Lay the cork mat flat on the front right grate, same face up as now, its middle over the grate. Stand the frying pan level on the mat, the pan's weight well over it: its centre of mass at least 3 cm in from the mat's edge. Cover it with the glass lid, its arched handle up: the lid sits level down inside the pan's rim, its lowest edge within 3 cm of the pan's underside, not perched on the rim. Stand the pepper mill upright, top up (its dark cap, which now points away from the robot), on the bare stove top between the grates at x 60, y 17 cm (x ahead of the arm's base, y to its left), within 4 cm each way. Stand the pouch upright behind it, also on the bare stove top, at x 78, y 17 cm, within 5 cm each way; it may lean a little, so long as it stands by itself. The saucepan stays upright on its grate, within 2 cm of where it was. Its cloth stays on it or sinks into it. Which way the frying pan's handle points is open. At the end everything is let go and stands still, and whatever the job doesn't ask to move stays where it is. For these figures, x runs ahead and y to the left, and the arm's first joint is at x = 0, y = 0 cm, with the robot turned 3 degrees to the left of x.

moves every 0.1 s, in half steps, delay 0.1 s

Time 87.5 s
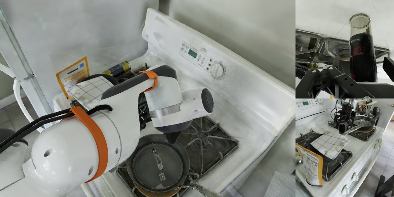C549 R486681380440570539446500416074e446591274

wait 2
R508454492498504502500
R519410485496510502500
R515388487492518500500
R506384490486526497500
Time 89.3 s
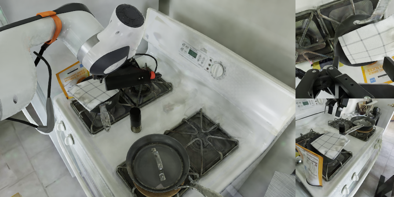C549 R464646396475590535406486468074e413574274

R440490539479554487500
R442488545486556491500
R442490545494558494494
R442492543498558496494
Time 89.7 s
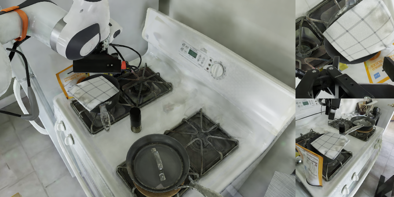C549 R452643401487595529401488494074e407573275

R438498543500560496492
R434504539500560496500
R430508539500560494494
R426508539500558494500
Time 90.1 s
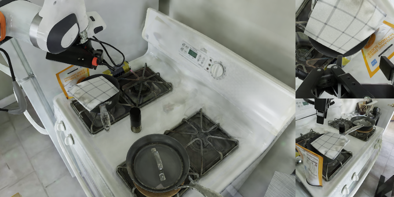C549 R440641408494595531403487522065e404573276

R451508528500542494500
R455508526502540496500
R463510526502538496500
R463510528502538496500
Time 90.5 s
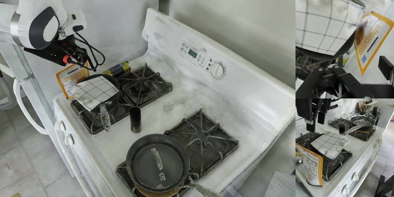C549 R430640413502595530411488543062e402572277

R471510525502526496500
R475510527502522498494
R481510527504520498494
R483510529504520498495
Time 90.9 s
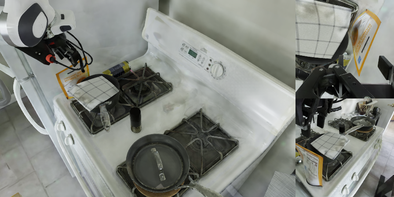C549 R424641414507595529417489555058e400572277

R481508531504518500500
R483506529504516500500
R485506529502514500500
R485506527502514500500
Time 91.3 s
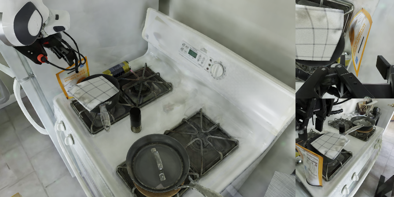C549 R421641416510595529422489561056e401573278

R485506527502512500500
R487508523500510500500
R493506518500508500500
R497508516
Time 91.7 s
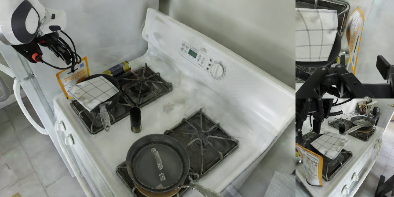C549 R418641418511595530425488565056e401573279

R499506512
R501506512
R500506510
R500508510
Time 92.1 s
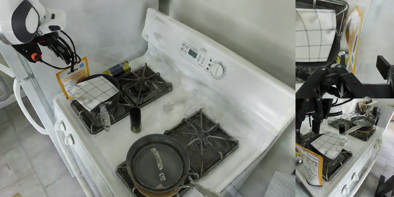C549 R418641418511595530426488566056e401573280

R500508510
R500508510
R500508510
R500508510
R500506510
R500506508
R500504506
hold
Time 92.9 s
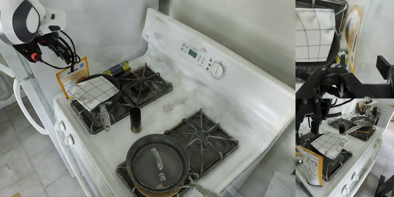C549 R418641419511595530426488566056e402574281

hold
hold
hold
hold
hold
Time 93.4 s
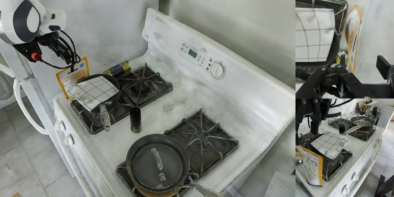C549 R418642419511595529426488566056e403574281

hold
hold
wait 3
R506528506
R509552514500504500500
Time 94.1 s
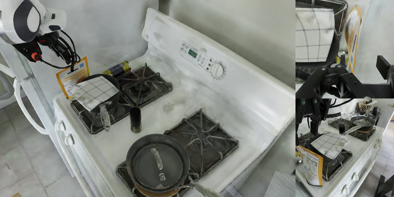C549 R418642419511595529426488567056e403574281

R509560516
R507566522
R503560524504504500500
R503552522506504500500
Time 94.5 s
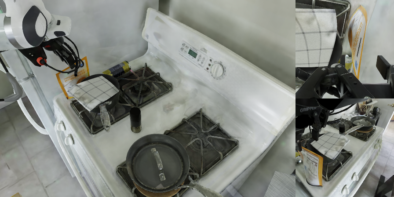C549 R420648420512596527428490568056e406576284

R501544520506502498500
R501534514
R501528512
R502526510
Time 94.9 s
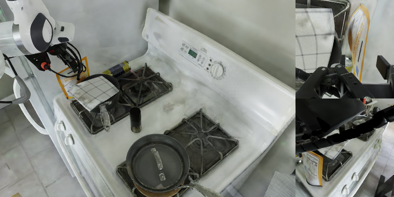C549 R421655423512596527429490569056e409577287

R502524510
R502524510
R500520508
R500518508504500500487
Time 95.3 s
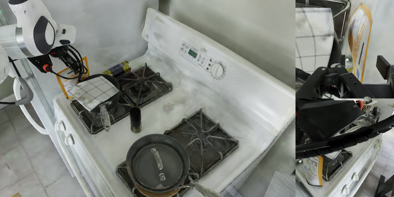C549 R421658424513596527429490570056e410578289

R500518508504500500487
R500514508506500498489
R500510508
R500506506
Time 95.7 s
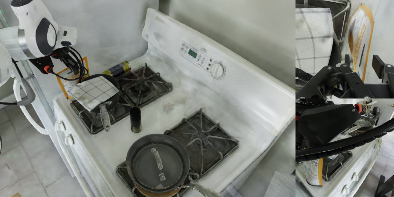C549 R421660424512596526429490570042e411579289

R498506504
R500506502
R500506502
R500506502
R500506502
R500506502
R500504500
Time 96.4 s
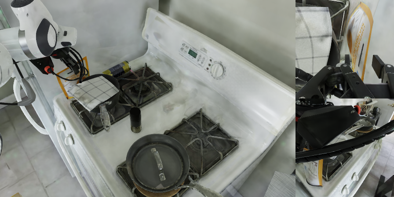C549 R421660425512595528429489570042e411579289

hold
R500498494
R500494494
R500494494
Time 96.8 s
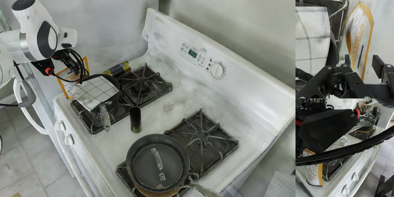C549 R421661426512595529429488569042e411579290

R502494494
R502494494500502498460
R502494494500502498460
R500494494500500498461
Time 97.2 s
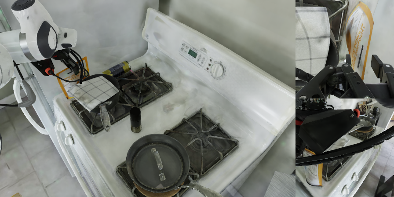C549 R421661426512595529429488569034e411579290

R500496494500500498472
R500496494500500498482
R502494494500500498493
R502494496500500498494
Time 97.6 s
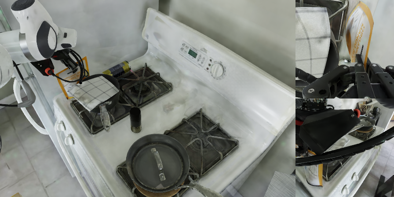C549 R421661425512595529429488569006e411579289

R502494496500500498494
R502494496500500498494
R502494496
R502494496
R500494496
R500494496
R500450500
R500404502
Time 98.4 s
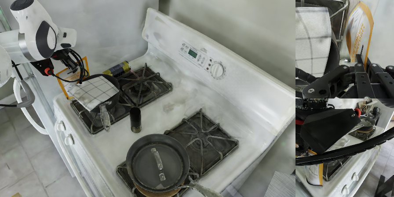C549 R421661425513595529429489569006e410578289

R498364504
R494342504
R488336503496496506494
R486340505496494508494
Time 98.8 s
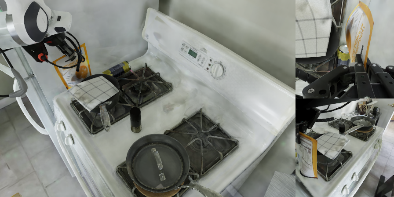C549 R423643426517594531430490571006e407577287

R498360504494494510494
R512378503493492512494
R540424498493492512494
R564464497495492514494
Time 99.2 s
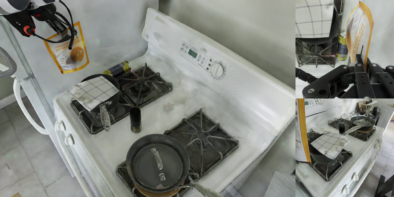C549 R424620425520593530431491572006e406577287

R576494494495492514494
R585508490495490514494
R585510484495490512494
R585506484495490512494
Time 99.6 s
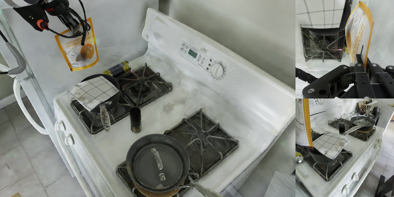C549 R437617422519594529432491572006e409577287

R556504491497490512494
R556502491499490512494
R560504491500490510494
R573502487500490510494
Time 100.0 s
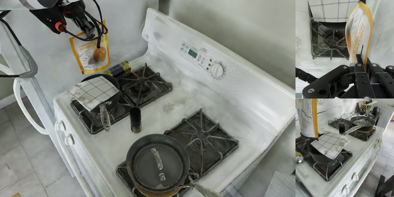C549 R449617419518594528432492572006e411577286

R556502493500492510494
R560502495502492510494
R564504495502490510494
R576504492502490510494
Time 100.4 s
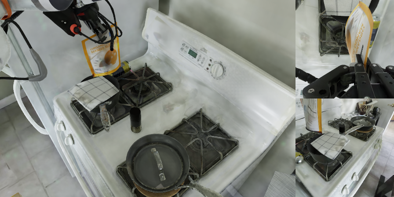C549 R460618416519594527432492573006e414578286

R560504497501490512494
R564504497501490512494
R566504497501490512494
R576504492502490510494
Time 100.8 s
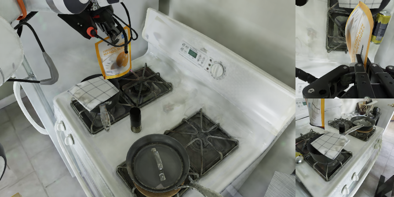C549 R471618413519594527432492573006e417579286

R558504495501490512494
R560504493501490512494
R564504491501490512494
R577504488501490512494
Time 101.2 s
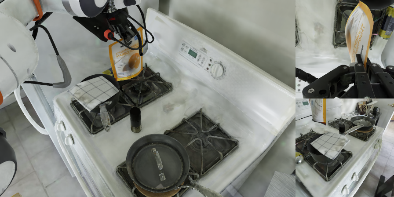C549 R482618410519594528432492573006e421580286

R558506493501490512494
R562508493501490512494
R566512491501490512494
R577512488501490512495
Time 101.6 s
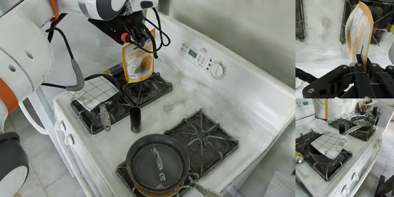C549 R493619407519594528432492573006e425583287

R560512491501490512494
R562522493501492512494
R564532493502492510494
R568536491502490510494
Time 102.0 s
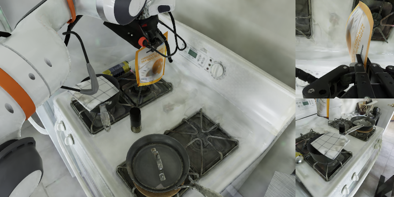C549 R503620405518594528432492573006e429585288

R571550489502490510494
R570562491502490508494
R562564495502492508495
R558572499504492506494
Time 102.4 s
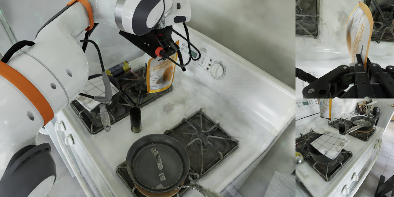C549 R514627401517595526432492573006e434589289

R556576501506492506495
R554584498506492506495
R538564500504492504494
R528570501504492504495
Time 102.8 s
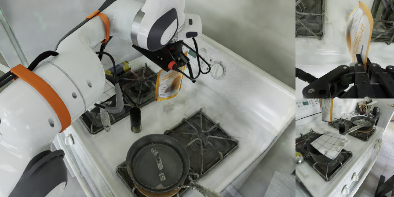C549 R522638400516595526432491573006e439592290

R520570503504492504495
R516574501504492504495
R512556501504492504495
R508552500504492504495
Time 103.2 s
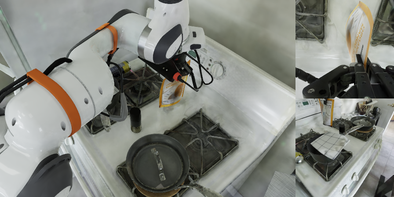C549 R525647400516595527432491572006e441593289

R504546502504492504495
R502544502504494504495
R502540502504494504495
R502536502504494504495
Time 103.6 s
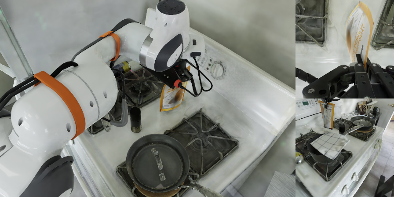C549 R526653400516595527431491572006e441594289

R502528502504494504495
R502526502504494504495
R502526502504494504495
R502528502504494504495
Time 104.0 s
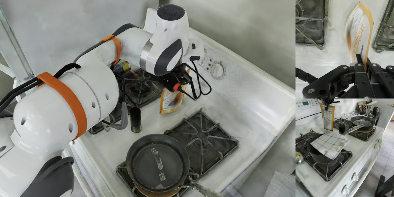C549 R526656400515595527431491572006e441594289

R502528502504494504495
R502522502504494504495
R502516502504494504495
R502512504504494504495
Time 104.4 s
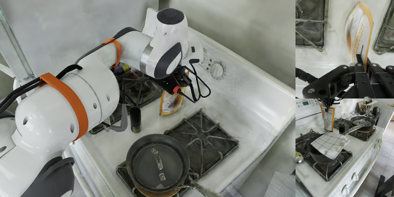C549 R526658399515595527431491572006e442594288

R502510504504494504495
R502508504504496504495
R500508506504496504495
R500508506504496504495
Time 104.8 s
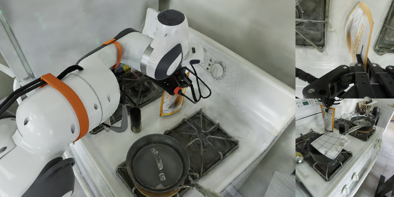C549 R526659399515595527431491571006e442594288

R500508506504496504495
R500506506504496504495
R500506506504496504495
R498504506
R498500506
R496500506
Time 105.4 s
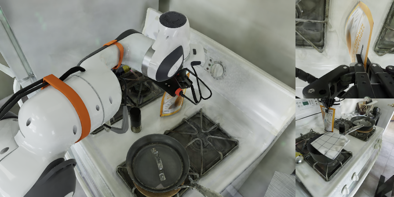C549 R526660399514595527430490571006e442594288

R496498506
R496498506
R496498506
R496498506
R496498506
R498500504
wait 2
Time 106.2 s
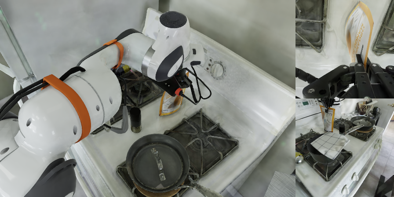C549 R526660400514595528430489570006e442594288

hold
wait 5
R502498502500500500540
R502498502500500500540
R502498502500500500540
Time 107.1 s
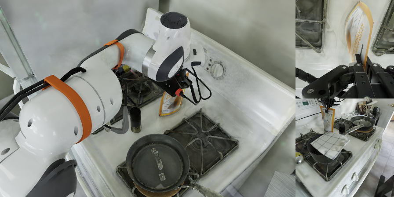C549 R526660400513595529429489570013e443594288

R500500500500500500540
R500502500500500500532
R500504500500500500522
R500504500500500500513
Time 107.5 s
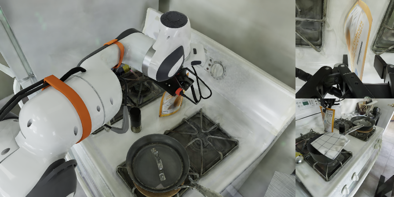C549 R526659400513595529429489570053e443594288

R500504498
R498504498
R498504498
R498504498
R498504498
R498506498
R498504498
R498504498
R493466488
R489428475
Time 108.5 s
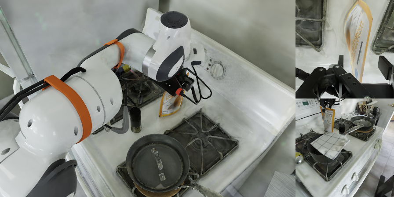C549 R526659400513595529429488570061e442594288

R482384461
R475356445
R474388451494500502500
R478434463492500502500
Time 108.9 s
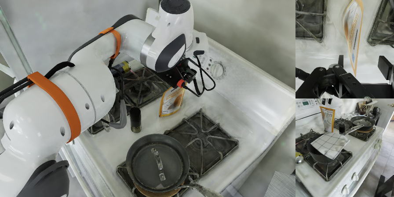C549 R526644398514594532429487570061e440591286

R483480475492500502500
R489504485494500504500
R491510486494500504500
R491510488494500504500
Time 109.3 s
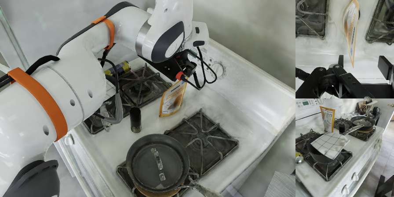C549 R524638395514594531429488570061e438589284

R491508486494500504500
R491506488494500504500
R493506488494500502500
R493504488494500502500
R493504488
R493504488
R493504488494502502500
R493504488494502502500
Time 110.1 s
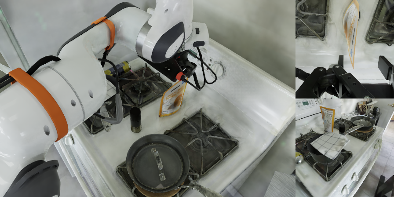C549 R524638395514594531429488569061e438589285

R494504490
R494502490
R494502490
R494502490
R494502490
R494502490
R494502490
R496500492
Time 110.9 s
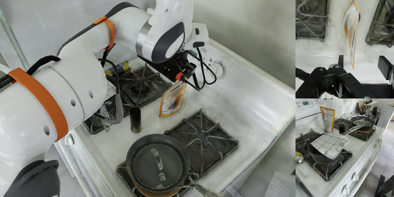C549 R523639395513595530429488569061e438589285

R496500494
R498498494
R498498496
R500498496
R500498496
R500496496
R500496496
R500496496
R500496496
R500496496
R500496496
R500498496
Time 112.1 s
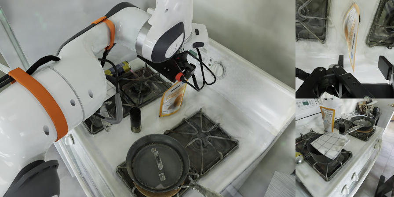C549 R523639394513595529429488569061e438589285

hold
hold
hold
hold
hold
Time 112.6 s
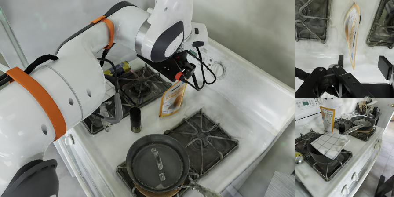C549 R523639394513595529429489570061e437589285

hold
hold
hold
hold
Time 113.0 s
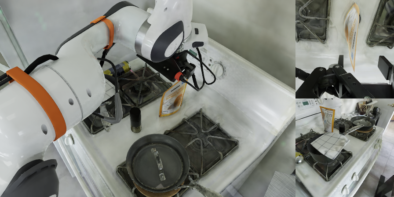C549 R523639394513595529430488570061e437589285

done
